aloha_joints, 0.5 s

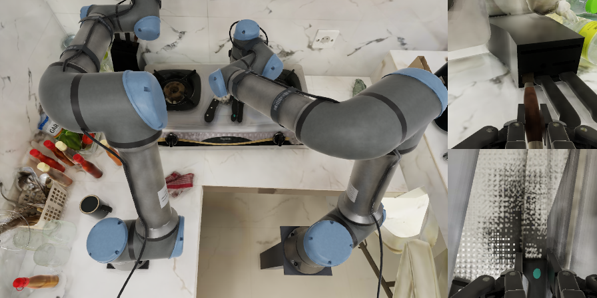R joints -55 -111 -95 -62 93 36, 574 -54 137, 0 7 -100, -4 -100 -7, 27. L joints -85 -119 -73 -53 112 -166, 784 341 271, 34 40 -85, 1 90 43, 17. Camera -87 -3 941, 46 -1 -89, 1 -100 2
[-1.477, -2.081, -1.280, -0.934, 1.947, -2.893, 0.19, -0.969, -1.937, -1.651, -1.080, 1.627, 0.628, 0.30]

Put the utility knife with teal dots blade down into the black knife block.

[-1.463, -2.091, -1.313, -0.887, 1.941, -2.879, 0.36, -0.971, -1.903, -1.601, -1.163, 1.628, 0.626, 0.00]
